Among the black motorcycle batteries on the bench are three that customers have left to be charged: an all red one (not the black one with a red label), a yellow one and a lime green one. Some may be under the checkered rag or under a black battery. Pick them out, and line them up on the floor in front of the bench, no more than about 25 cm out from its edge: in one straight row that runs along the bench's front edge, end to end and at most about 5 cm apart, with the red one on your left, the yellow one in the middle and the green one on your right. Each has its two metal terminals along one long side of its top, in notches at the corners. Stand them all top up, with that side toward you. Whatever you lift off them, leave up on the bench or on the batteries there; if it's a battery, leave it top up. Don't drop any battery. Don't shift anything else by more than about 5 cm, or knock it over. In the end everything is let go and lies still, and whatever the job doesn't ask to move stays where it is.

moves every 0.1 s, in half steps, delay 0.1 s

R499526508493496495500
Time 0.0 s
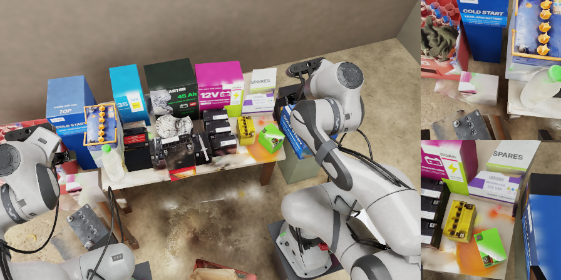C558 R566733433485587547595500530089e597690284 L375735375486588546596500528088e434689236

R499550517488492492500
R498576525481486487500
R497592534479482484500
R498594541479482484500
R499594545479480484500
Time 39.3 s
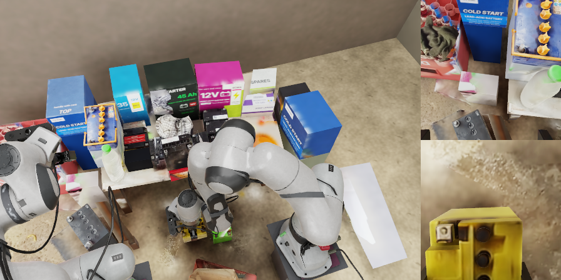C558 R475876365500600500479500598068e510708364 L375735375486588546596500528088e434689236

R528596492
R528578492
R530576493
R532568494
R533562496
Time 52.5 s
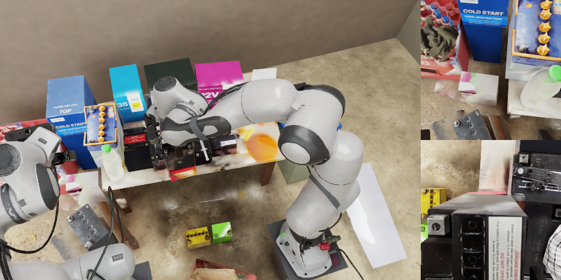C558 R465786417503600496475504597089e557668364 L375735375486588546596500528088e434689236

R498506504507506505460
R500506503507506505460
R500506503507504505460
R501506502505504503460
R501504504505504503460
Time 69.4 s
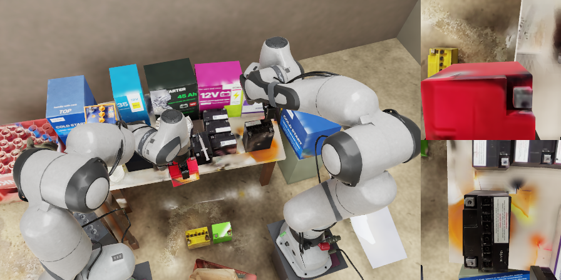C558 R548772449501600499480501598089e584662344 L468809403503600497471504596071e415670329

L481442505509504508490
L485444507508504506490
L487444506508504506490
L486444509508504506490
L486448512506504508490
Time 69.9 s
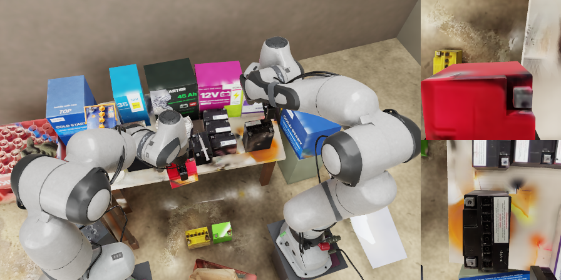C558 R548772449501600499480501598089e584662344 L467805400503600497471504596071e417667323

L487454516508504509490
L488458520506504508490
L491460521508504506490
L492462522507504505490
L492462522508504506490
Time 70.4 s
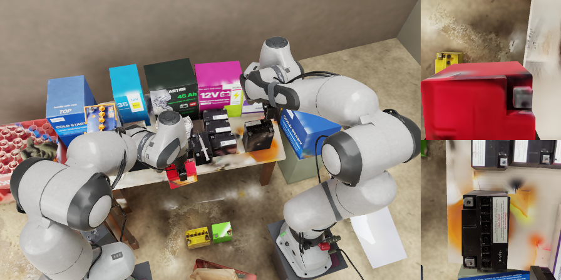C558 R548772449501600499480501598089e584662344 L467804399503600497471503596071e419666320

L494464521505504506490
L496472517504502505490
L499482514
L502494509
L501502504
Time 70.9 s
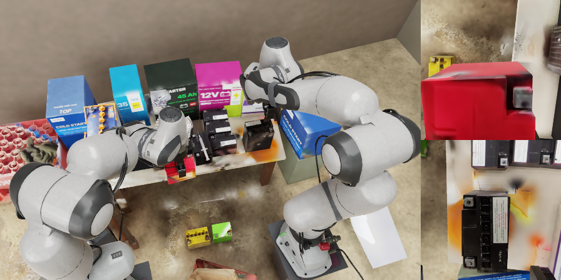C558 R548772449501600499480501598089e584662344 L466799402499600500473499596071e420665316

L501506502
L503506500
L504506502
L506506500
L506506500
L504506502
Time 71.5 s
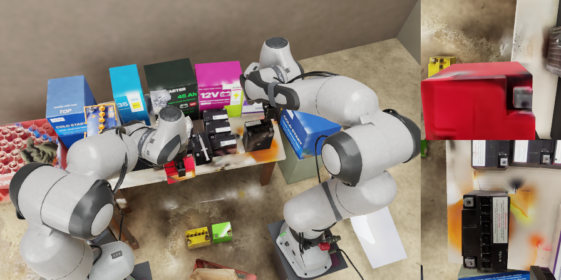C558 R548772449501600499480501598089e584662344 L465799402499600500473500596071e420665316

L505504503
L504502505
L501500504
hold
hold
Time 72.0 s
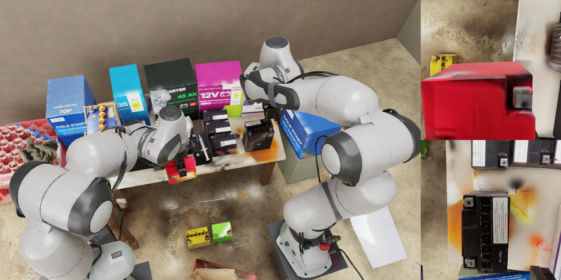C558 R548772449501600499480501598089e584662344 L466799402500600499473501596071e419665317

hold
hold
L496500483501508502490
L496500464501514502490
L493500445501530502490
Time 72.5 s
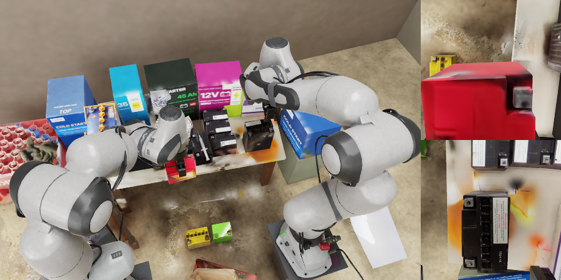C558 R548772449501600499480501598089e584662344 L466800402500600499476501597071e420665316

L490498430503540500490
L484496422504548502490
L478496422508552504490
L475498424510552505490
L472500427510554505490
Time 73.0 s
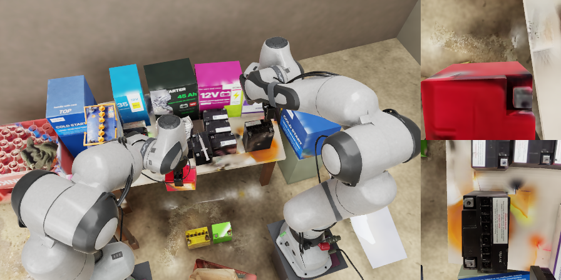C558 R548772449501600499480501598089e584662344 L467801391502600496502504600071e424664309

L469506432508554504490
L469510435508554501490
L467516439508552501490
L467520439508552501490
L467526442507552502490
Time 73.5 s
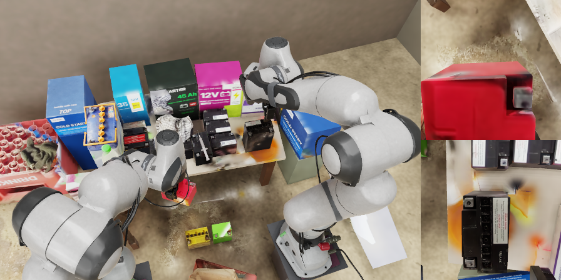C558 R548772449501600499480501598089e584662344 L464803380501600497537502593071e428663298

L468528443506552500490
L469534448506552500490
L469538450504554499490
L467544455504554499490
L467548457504554499490
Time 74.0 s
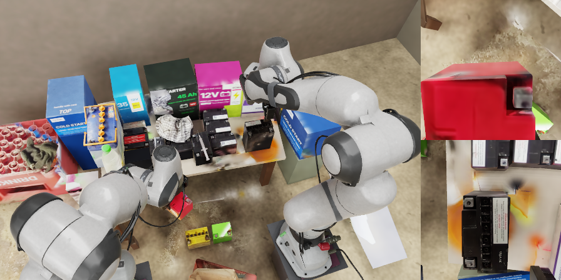C558 R548772449501600499480501598089e584662344 L461810371499600498567502574071e428663295

L471554462503552497490
L472560464503552497490
L473566468502554499490
L474568469500554500490
L474572472499554498490
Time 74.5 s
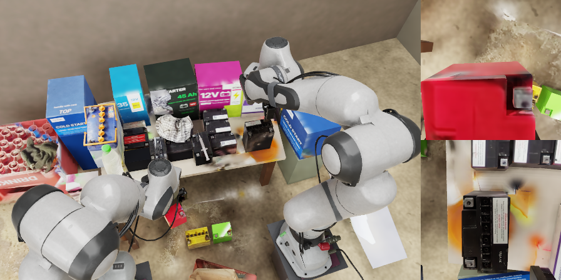C558 R548772449501600499480501598089e584662344 L457818366499600501588500547071e426663300

L474572475499554498490
L475574477497554497490
L480574473496552495490
L487578469495552494490e465540629
L496578467495552494490
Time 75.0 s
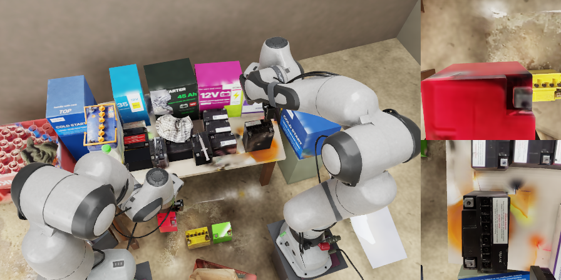C558 R548772449501600499480501598089e584662344 L451829365497600502599502512071e421666318

L504578465495552494490
L510576465495550494490
L512574464495550497490
L512572464495550497490
L510572463493550495490
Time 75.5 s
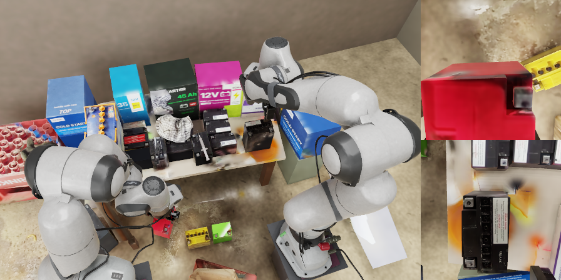C558 R548772449501600499480501598089e584662344 L447841364498600502597503476071e421674336

L510572463493550495490
L509572461492550494490
L508572459490550495490
L508570457490548495490
L505568454489548496490
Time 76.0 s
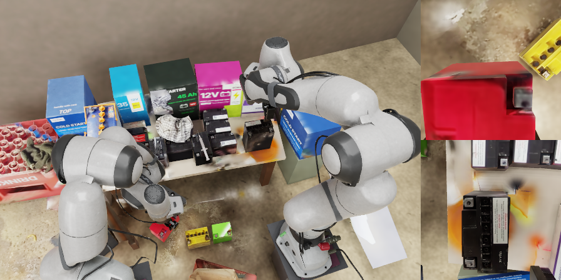C558 R548772449501600499480501598089e584662344 L447854365498600505582505443071e427686350

L506566451488548495490
L506564448488550495490
L507562447488552495490
L508562444486554496490
L508560444486556496490
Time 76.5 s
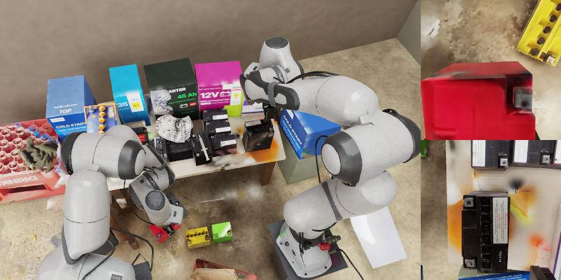C558 R548772449501600499480501598089e584662344 L446867366498600505559505420071e426698360

L509560443487556498490e495562538
L509560443487556498490
L509558440486556496490
L507568437485542497490
L507580437485526497490
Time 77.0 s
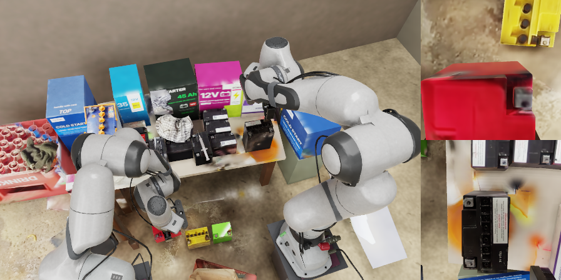C558 R548772449501600499480501598089e584662344 L446879367498600506528506404071e427710367

L507588434485516497490
L509588433485508497490e473594533
L509578430485504494490e469586529
L509564430485502494490
L506538430484502493490
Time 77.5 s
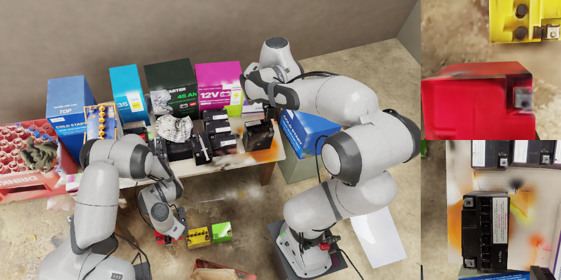C558 R548772449501600499480501598089e584662344 L446895367498600507520507402071e426725372

L507526431485502494490
L510518431485502494490
L511512433486502496490
L512510430485502497490
L510508428485502497490
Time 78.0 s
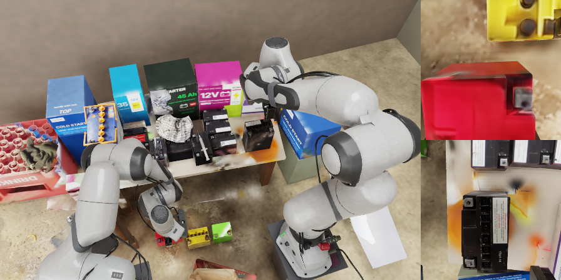C558 R548772449501600499480501598089e584662344 L446903368498600506520507402071e424733374

L509508424485502497490e484518503
L508504423483502496490e484514503
L508502423483500496490
L506502424483500496490
L506498424485500497490
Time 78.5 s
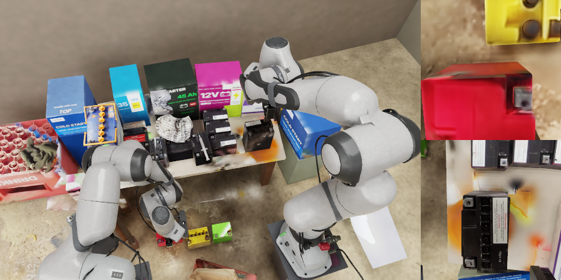C558 R548772449501600499480501598089e584662344 L447906368499600507519507402071e423736374

L505498422485500497490
L505498422485500497490
L505498422485500497490
L505498422485500497490
L505498422485500497490
L505498422485500497490
L503498429485500497490
L502498446489500499490
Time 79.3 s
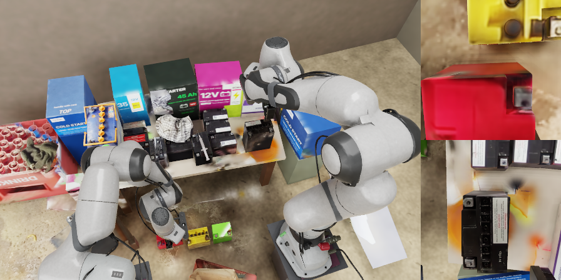C558 R548772449501600499480501598089e584662344 L447906364500600504519504402071e422737374

L500496466492500499490
L499496474494500500490
L500496479494498500490
L500494487
L499494496
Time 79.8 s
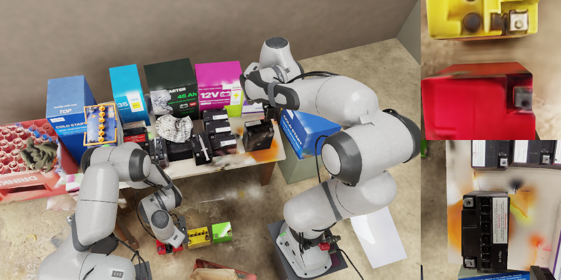C558 R548772449501600499480501598089e584662344 L447907358500600500519500402071e422738375

L500494506
L499494511
L499494511
L499494511
L499494511
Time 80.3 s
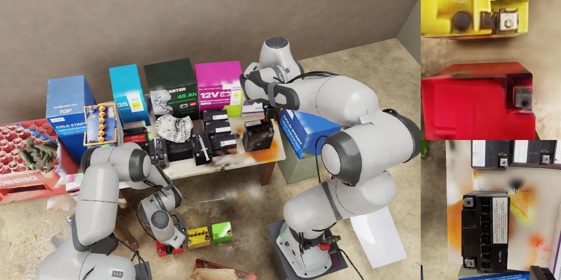C558 R548772449501600499480501598089e584662344 L447907357500600499520499402071e422738375

L499494511
L499494511
L501494510
L499494508
L498494504
L498496501
hold
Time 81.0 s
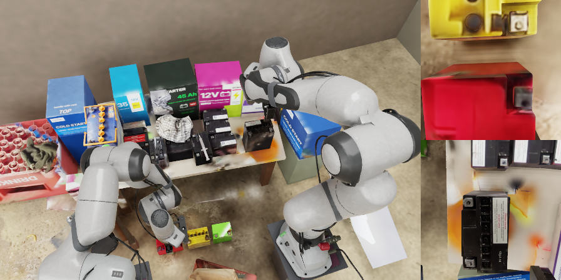C558 R548772449501600499480501598089e584662344 L447906359500600500520500402071e422737375

L499500496
L499500496
L499500496
L499500496
hold
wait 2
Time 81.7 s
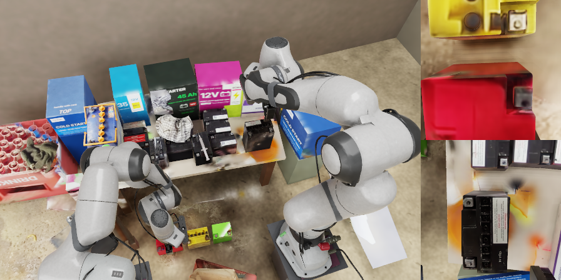C558 R548772449501600499480501598089e584662344 L447906358500600500520500402071e422737375

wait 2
L501504502
L501508502
L501508502500502500518
L501508502500502500518
L501508502500500500518
L500510503501500502511
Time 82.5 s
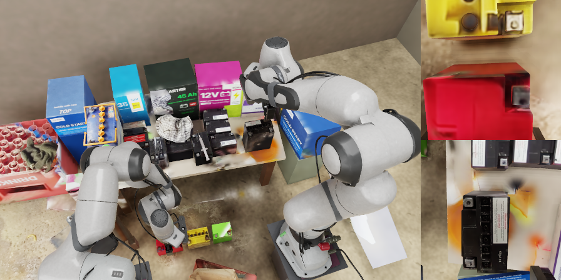C558 R548772449501600499480501598089e584662344 L448905358501600499519499402082e422737375

L497516500
L496522495
L496522495
L496522495
L497520497
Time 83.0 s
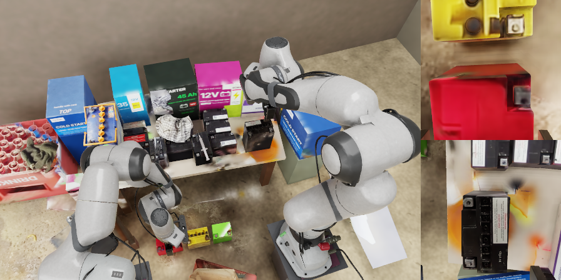C558 R548772449501600499480501598089e584662344 L448904359500600499519499402089e423736374

L498518501
L501512504
L502506506
L502472506
L503438503
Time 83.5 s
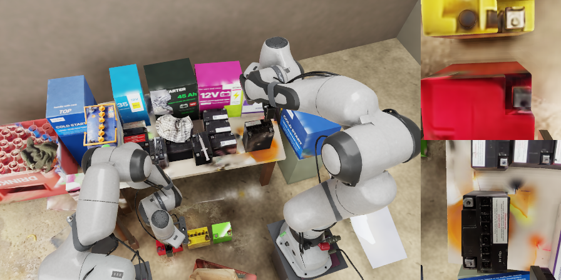C558 R548772449501600499480501598089e584662344 L447907358499600500519500402089e423737374

L501390502
L502344499
L500360500e497360471
L496342498e498342457
L492334494
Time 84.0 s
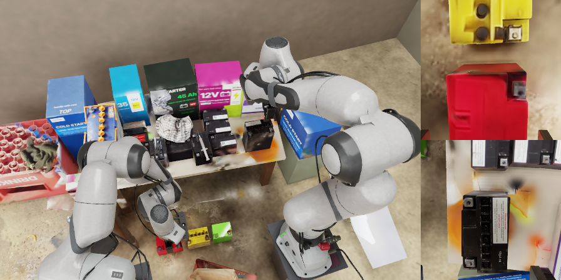C558 R548772449501600499480501598089e584662344 L448894360500600500521500402089e423725372

L493318488
L490354488
L489346491
L490360488
L491366486
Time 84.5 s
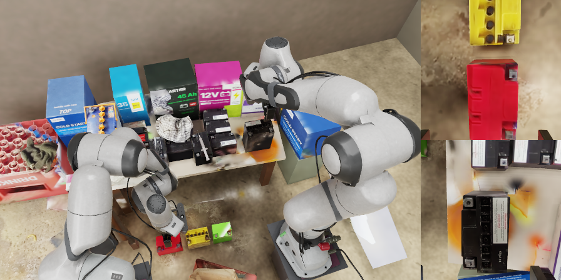C558 R548772449501600499480501598089e584662344 L448872360500600499521499402089e426704364

L493396488e512402424
L495426488e499430446
L494454484
L490470482
L489478483
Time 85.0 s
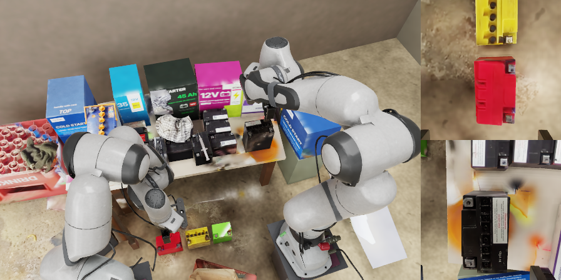C558 R548772449501600499480501598089e584662344 L449859360499600500520501402089e430692355

L491480486
L495480491
L499482496
L499488498
L500494500
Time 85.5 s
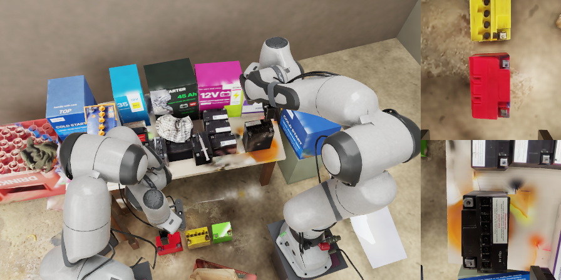C558 R548772449501600499480501598089e584662344 L447857359499600500519500402089e429690353

hold
L502504499
L503506500
L503506500
L503506500
L503506500
L503506500
L503506500
L503506500
L500506500
L500506500
L500506503
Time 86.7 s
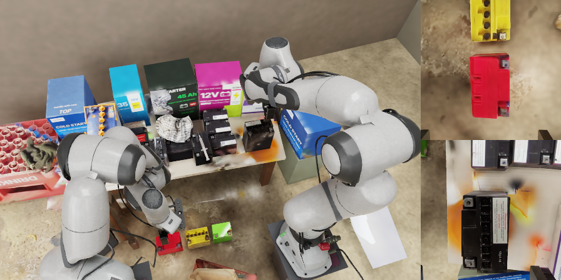C558 R548772449501600499480501598089e584662344 L447856358500600500519500402089e428689353

L500504503
L500502503
hold
hold
hold
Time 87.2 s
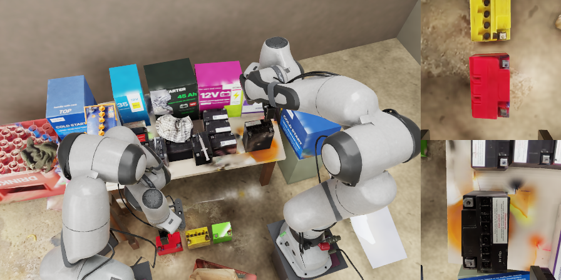C558 R548772449501600499480501598089e584662344 L447857359500600500520500402089e428689353

hold
hold
hold
hold
hold
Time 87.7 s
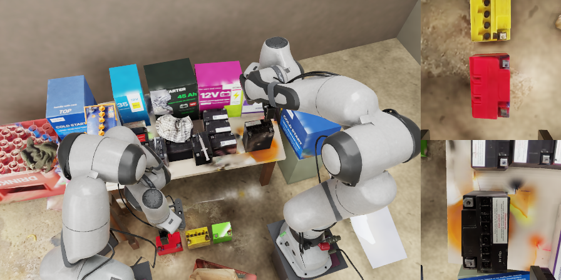C558 R548772449501600499480501598089e584662344 L447857359500600500520500402089e428689353

hold
hold
hold
hold
hold
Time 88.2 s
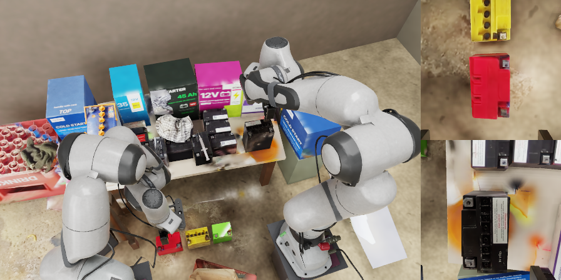C558 R548772449501600499480501598089e584662344 L447857359500600500520500402089e428689353

done
